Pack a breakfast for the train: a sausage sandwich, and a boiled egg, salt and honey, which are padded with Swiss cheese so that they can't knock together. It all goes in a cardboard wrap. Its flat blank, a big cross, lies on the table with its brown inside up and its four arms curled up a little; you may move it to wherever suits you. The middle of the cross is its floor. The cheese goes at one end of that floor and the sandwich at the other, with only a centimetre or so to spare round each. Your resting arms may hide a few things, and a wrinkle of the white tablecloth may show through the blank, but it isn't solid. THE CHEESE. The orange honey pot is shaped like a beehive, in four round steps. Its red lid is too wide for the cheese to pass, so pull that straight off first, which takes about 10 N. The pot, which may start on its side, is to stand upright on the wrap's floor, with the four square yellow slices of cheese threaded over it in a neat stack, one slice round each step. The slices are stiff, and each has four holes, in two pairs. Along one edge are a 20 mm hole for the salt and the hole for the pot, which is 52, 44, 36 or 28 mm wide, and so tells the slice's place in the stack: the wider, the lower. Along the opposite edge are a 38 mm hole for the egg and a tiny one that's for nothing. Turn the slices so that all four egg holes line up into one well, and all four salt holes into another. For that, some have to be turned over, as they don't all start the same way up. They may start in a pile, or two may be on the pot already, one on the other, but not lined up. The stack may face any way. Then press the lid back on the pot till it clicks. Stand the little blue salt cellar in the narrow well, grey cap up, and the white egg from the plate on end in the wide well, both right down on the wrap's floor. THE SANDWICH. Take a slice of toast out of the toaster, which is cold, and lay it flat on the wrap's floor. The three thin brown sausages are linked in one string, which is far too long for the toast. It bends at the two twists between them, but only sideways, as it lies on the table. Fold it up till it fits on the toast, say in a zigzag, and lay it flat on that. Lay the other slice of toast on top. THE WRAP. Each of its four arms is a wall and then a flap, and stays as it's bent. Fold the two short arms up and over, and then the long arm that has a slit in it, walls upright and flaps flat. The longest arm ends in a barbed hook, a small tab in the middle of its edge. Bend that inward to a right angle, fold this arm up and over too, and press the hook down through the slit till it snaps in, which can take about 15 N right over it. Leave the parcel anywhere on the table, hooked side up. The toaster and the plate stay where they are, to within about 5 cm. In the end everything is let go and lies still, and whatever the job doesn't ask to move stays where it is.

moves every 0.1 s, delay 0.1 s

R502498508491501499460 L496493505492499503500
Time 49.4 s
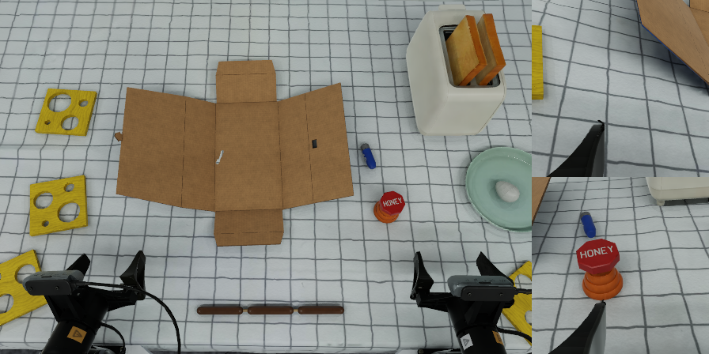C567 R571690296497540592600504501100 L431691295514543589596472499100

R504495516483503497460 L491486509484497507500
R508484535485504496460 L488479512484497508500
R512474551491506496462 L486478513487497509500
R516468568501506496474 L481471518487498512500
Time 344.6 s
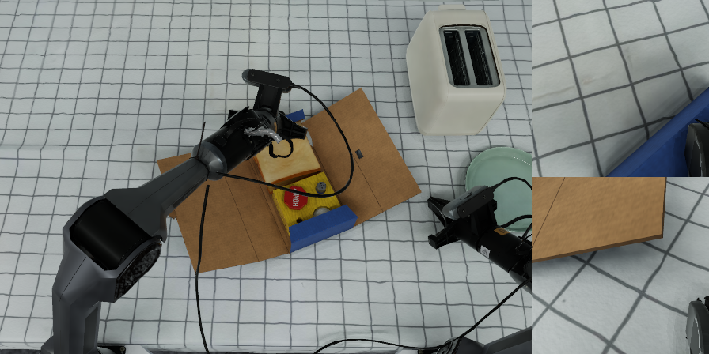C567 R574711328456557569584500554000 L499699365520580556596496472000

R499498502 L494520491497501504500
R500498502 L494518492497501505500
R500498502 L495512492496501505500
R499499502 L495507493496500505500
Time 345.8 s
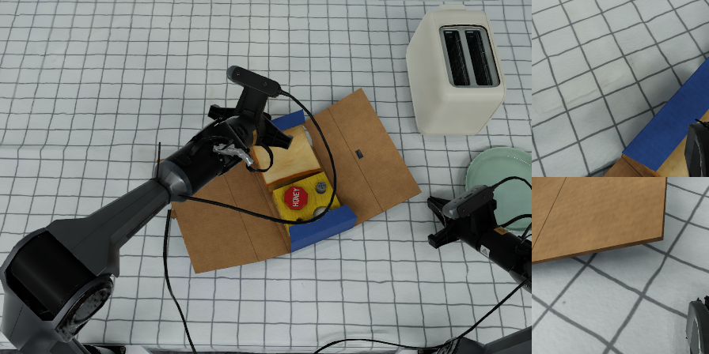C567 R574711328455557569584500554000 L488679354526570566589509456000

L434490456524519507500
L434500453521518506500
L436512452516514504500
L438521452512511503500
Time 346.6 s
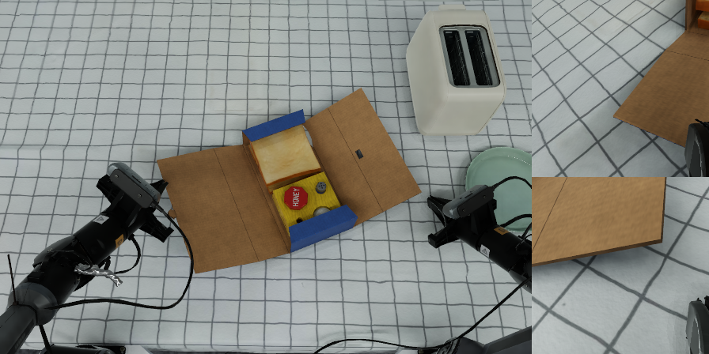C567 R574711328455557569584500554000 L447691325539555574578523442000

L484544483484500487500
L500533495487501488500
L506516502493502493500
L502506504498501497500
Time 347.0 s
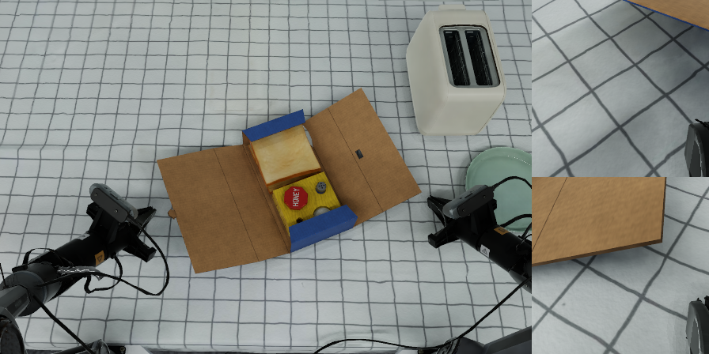C567 R574711328455557569584500554000 L442706319547562563580499440000

L499499505
L499498504
L498498504
L498498504
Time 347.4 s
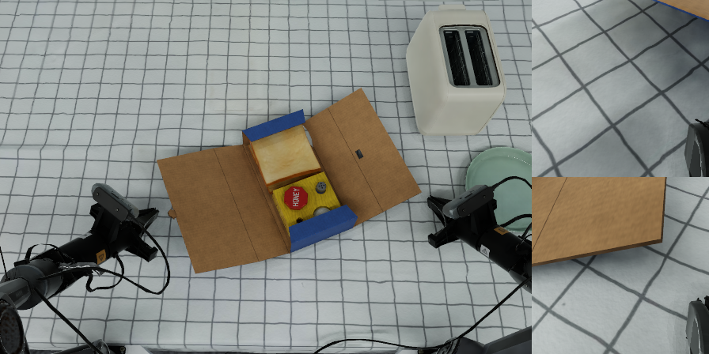C567 R574711328455557569584500554000 L442706319548561562580498440000

L498498504
L498498504
L498498504
L498498504
L498499503
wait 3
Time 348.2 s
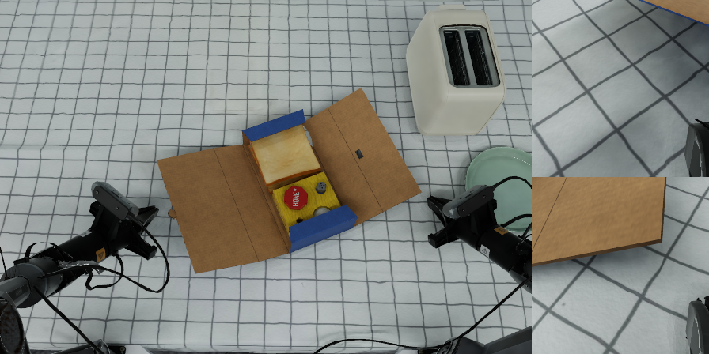C567 R574711328455557569584500554000 L442706320548561563580499440000

hold
R491500505 L507500507
R482501509 L514501513
R476502511 L520501518
R476504511 L521503519
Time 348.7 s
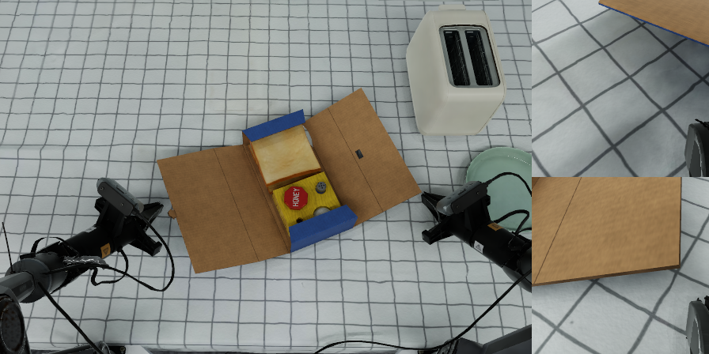C567 R570710331454555570583500555000 L445706323549560563579499439000

R479495506496502502500 L519493516500500500500
R481486502494503504500 L518483512500501500500
R482475498492504507500 L517473508501503498500
R481468497492503509500 L518466505502505498500
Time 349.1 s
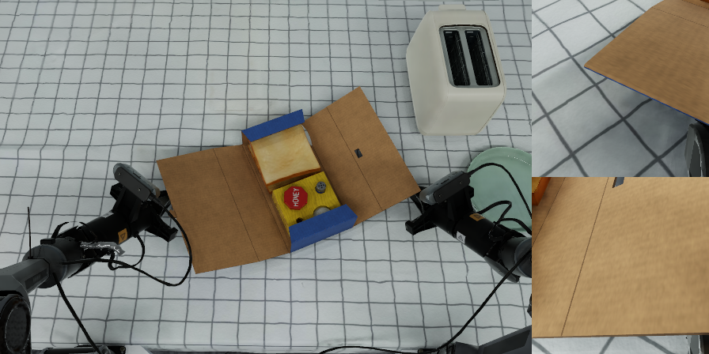C567 R563708334454556569584504554000 L451703328550560563579499439000

R477465495493502510500 L522463504503508497500
R475466494493502510500 L524462504504508497500
R472469493492503510500 L527464505504509496500
R470471493492503510500 L529465507504509496500
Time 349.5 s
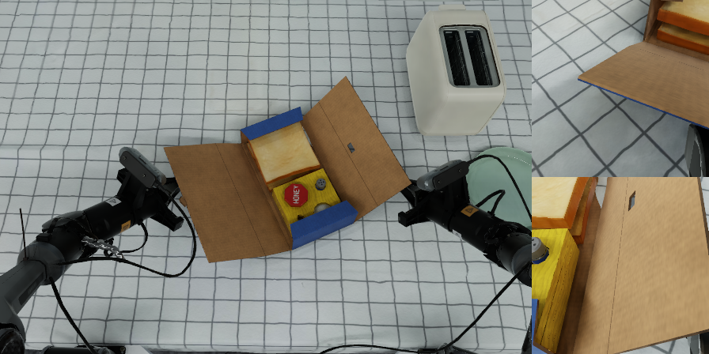C567 R554696332449556565584519550000 L459692331557556560574498432000

R467474492492503510500 L532467508505509495500
R466477491492504510500 L536468508506510495500
R464482491492504511500 L538471509506510494500
R464486492491505512500 L540474510505510494500
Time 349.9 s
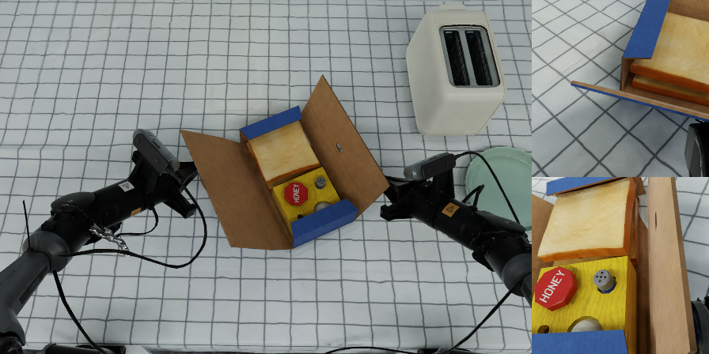C567 R544690330444555562583532546000 L467684334564551558568499426000

R463491492492504510500 L542479510504510494500
R462492493494505509500 L543482510504510493500
R463498494497504506500 L543486510504510493500
R463504494499503503500 L542488510505509493500
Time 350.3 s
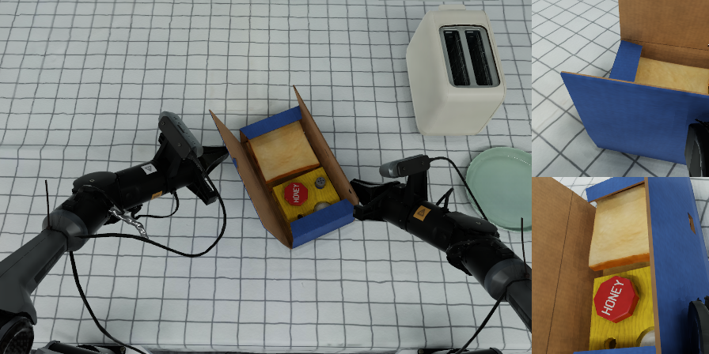C567 R529688327440554559580546539000 L481678339573544553559499419000

R467514494 L530491506504507495500
R471526493 L518494502502504497500
R480534495 L509495499
R487536497 L506495497
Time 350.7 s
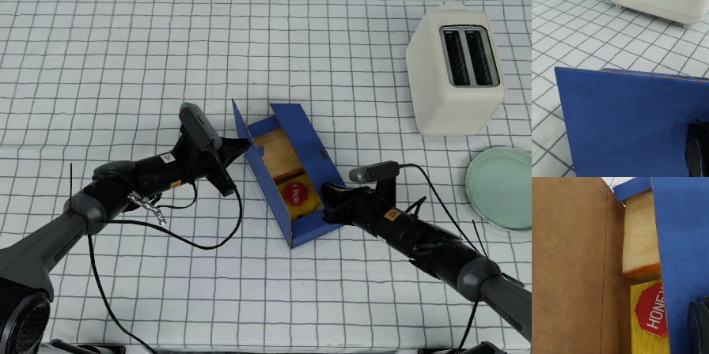C567 R519691326439553560579547539000 L487677341576540551555499417000

R494528498500501499500 L506495497
R499521497 L506495497
R502514496 L506495497
R503511495 L506495497
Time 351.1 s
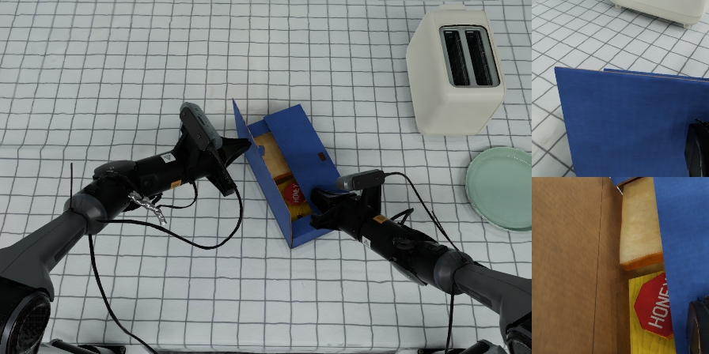C567 R516697326439551561579547539000 L487677341576540551555499417000

R503496494498499497500 L506495497
R504481494497499497500 L506495497
R504469494497500497500 L504496498
R502459497 L502497499
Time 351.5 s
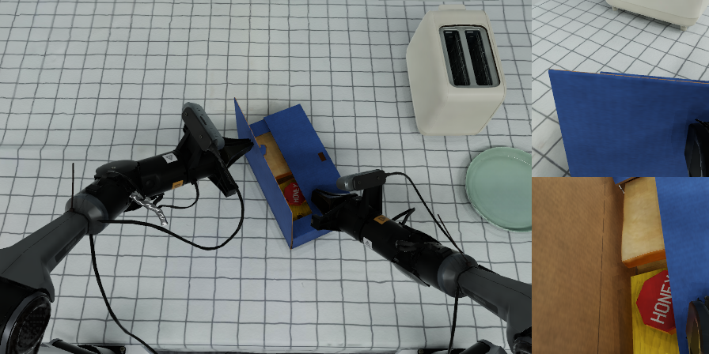C567 R516695325440552560579547539000 L488677341577540550554499416000

R503472499 L501498499
R504487499
R504497499
R503499500
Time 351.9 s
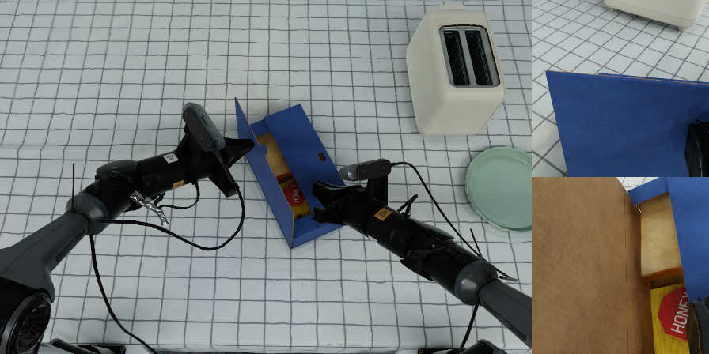C567 R516686325440553559579547538000 L488677341577540550554499416000

R503498500
R503498500
R503498500
R503498500
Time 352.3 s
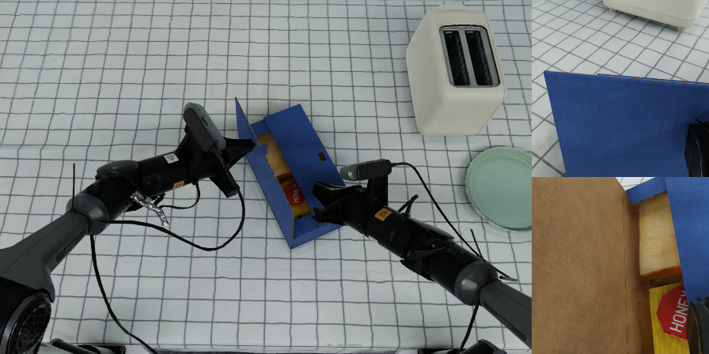C567 R516687325440554559580547538000 L488676340578539549554499416000

R503498500
R503498500
R502499500
R502499500
R502499500
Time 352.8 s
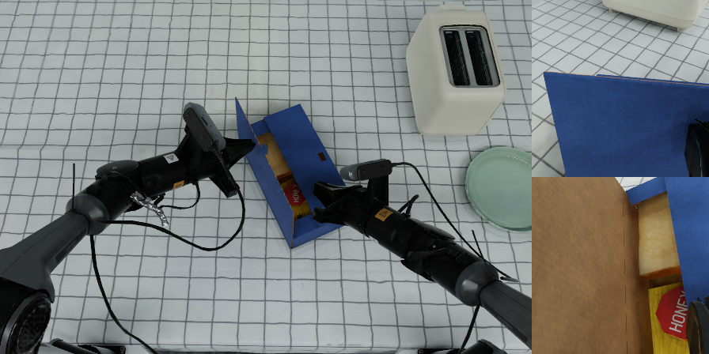C567 R516686325440554560580547538000 L488676340578539549554499416000

R502499500
R502499500
R502499500
R502499500
R502499500
R502499500
R502499500
R514496497504502495500 L495494498
R526493494507505490500 L490487496
R548491488510509483500 L491475496
R563491484511513478500 L493468498
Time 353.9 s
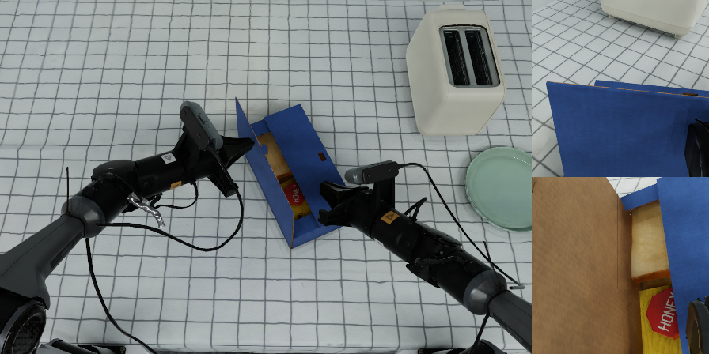C567 R521684324444553564583540539000 L488673339578538549554498416000

R573489480508515477500 L500467499
R577488479506517477500 L504471499
R580487478501519479500 L513486498500499503500
R581488478496520481500 L522497497500498503500
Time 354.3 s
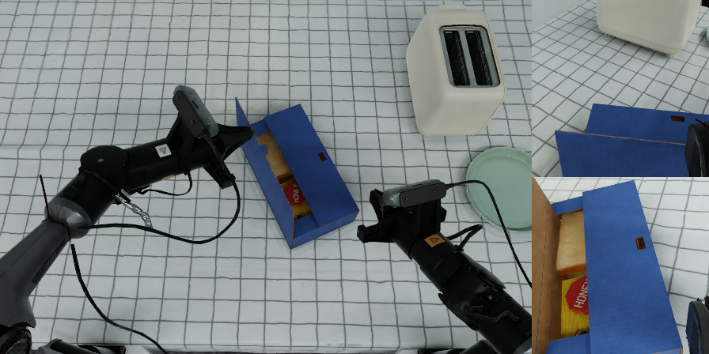C567 R542677318468555577595515529000 L489661338579537548553497415000

R578489476490521486500 L526505497500498503500
R572487476487522490500 L526506498501498502500
R557488478486518494500 L516505503500497501500
R545491481487515497500 L506506505500497502500
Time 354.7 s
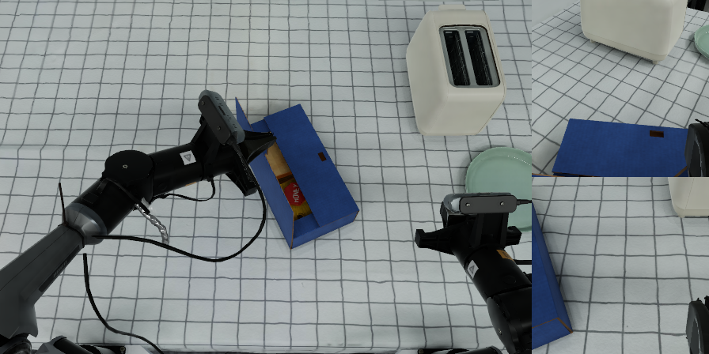C567 R571672310500566575600501500000 L499660335579537548552498415000

R525496487491508499500 L500506507500498502500
R510498493495504500500 L498506506
R502501497 L498506506
L498506506
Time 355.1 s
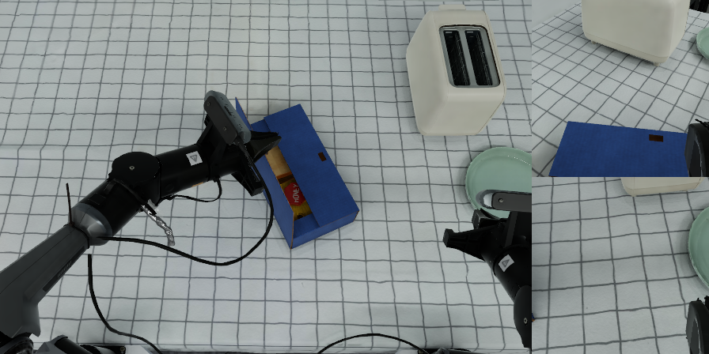C567 R577670308505570571600500492000 L499660335579537548553498415000

R502501499 L498506506
R502501499 L498506506
R502501499 L498505505
L498505505
L498504505
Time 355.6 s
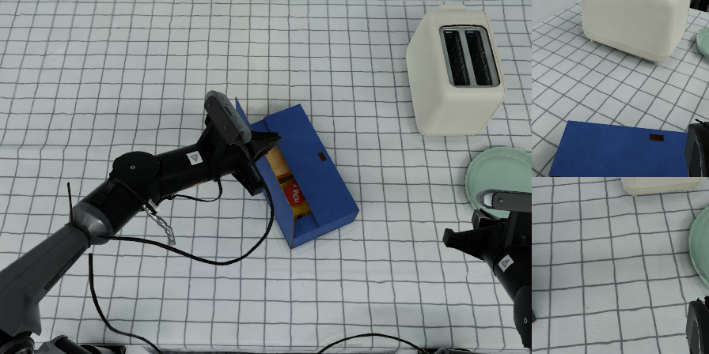C567 R577670308505570571600500492000 L499661335579538548553498415000

L498504505
L498504504
L498504504
L498504504
L498504504
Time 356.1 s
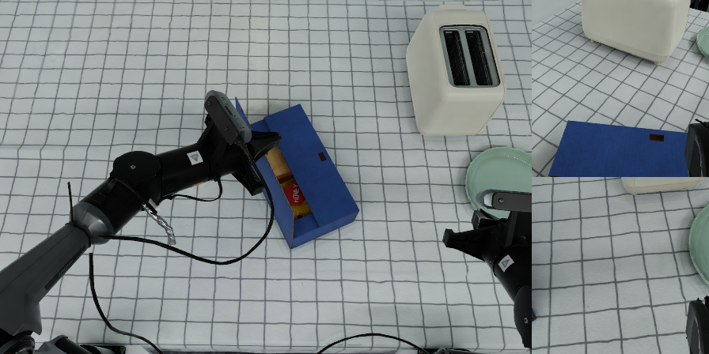C567 R577670307505571570600500492000 L499661335579538548553498415000

L498504504
L498503504
L498502503
L499501502
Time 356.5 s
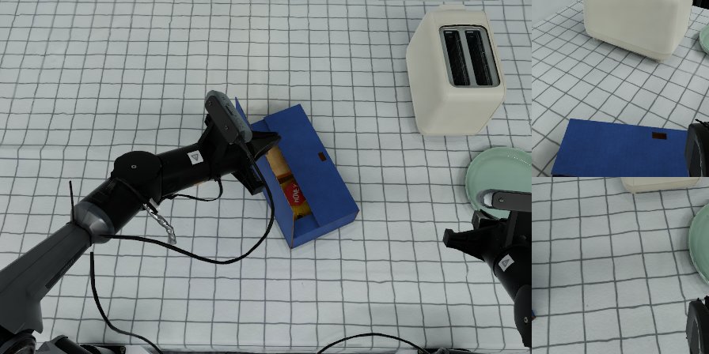C567 R577670307505571570600500492000 L499662336578538549553498415000

L499501502
L498501502
L499501502
L499501502
L499501502
L499502502
L498502502
L498502502
L499501502
L499506501
L499510502
L501513503
L504515503
L505517502
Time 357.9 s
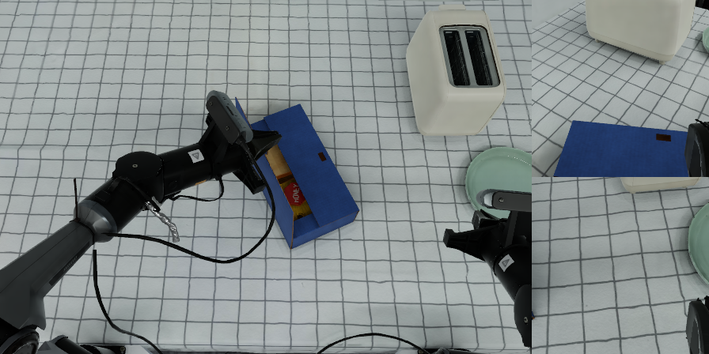C567 R577670307506571570600500492000 L500663337578538550554499416000

L504518501
L502518500
L501518499
L500513498
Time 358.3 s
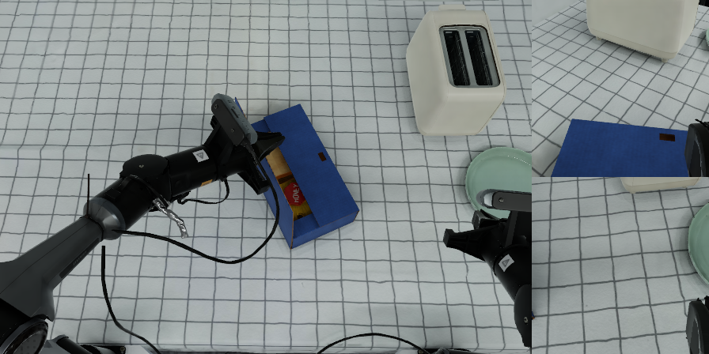C567 R577670307506571570600500492000 L501667338578537550554499416000

L500510498
L500501497
L500493497
L495486495
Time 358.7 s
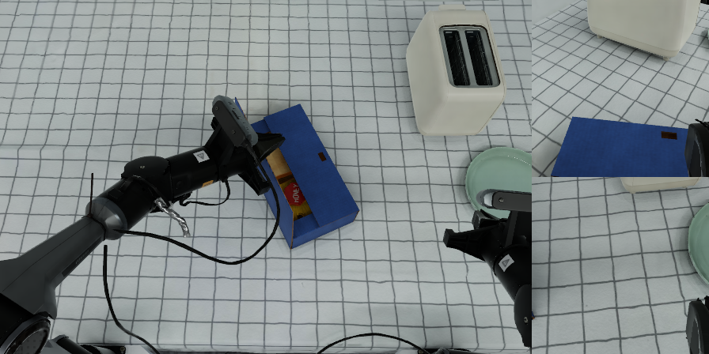C567 R577670307506571570600500492000 L501667338578538550554499416000

L490478493
L476483487
L464492483
L470516483497484505500
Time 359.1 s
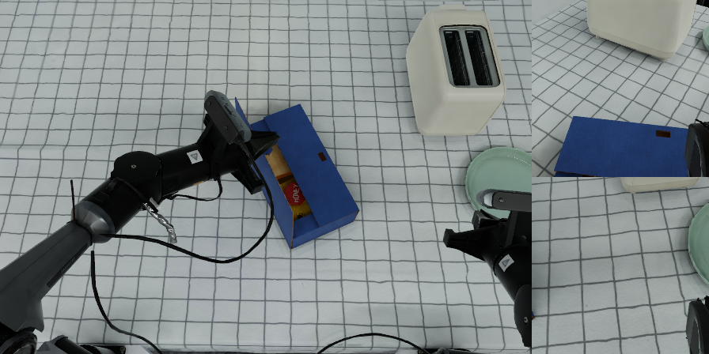C567 R577670307506571570600500492000 L497662336578538550554498416000

L481536486493468509500
L488542491486464514500
L487539496481467516500
L488527496483479512500
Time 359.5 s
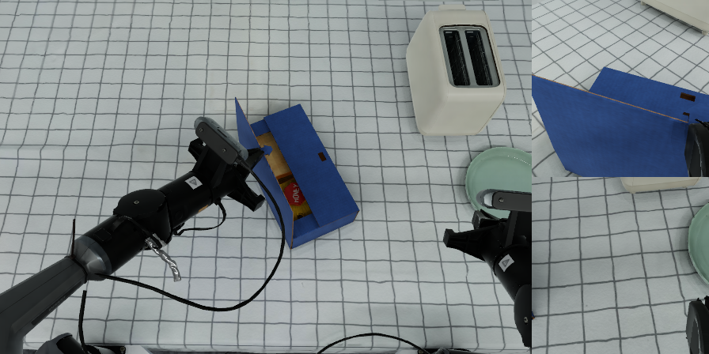C567 R577670307506571570600500492000 L491670332557549566576499435000

L494515496490491507500
L498507497496498503500
L501502498
hold
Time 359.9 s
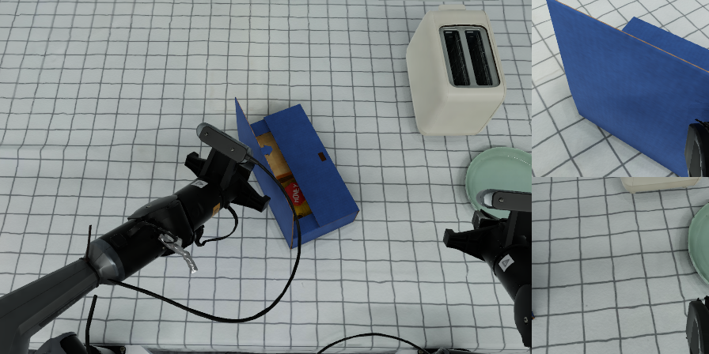C567 R577670307506571570600500492000 L489675331544561566584498446000

hold
hold
hold
L510499505499501501500
L520498510498501502500
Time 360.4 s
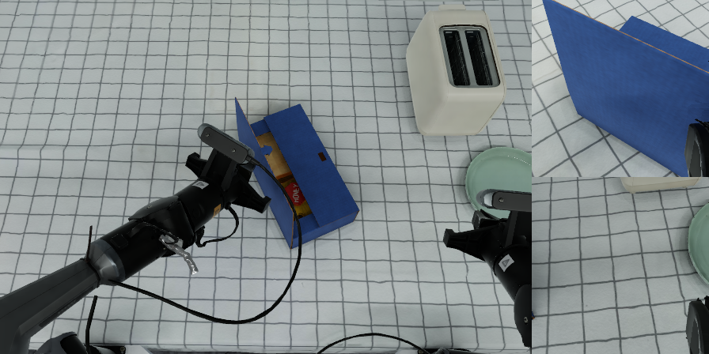C567 R577670307506571570600500492000 L490675331544561566584499446000

L528498513497501503500
L530500513495500503500
L532502514495500503500
L533504514494500503500
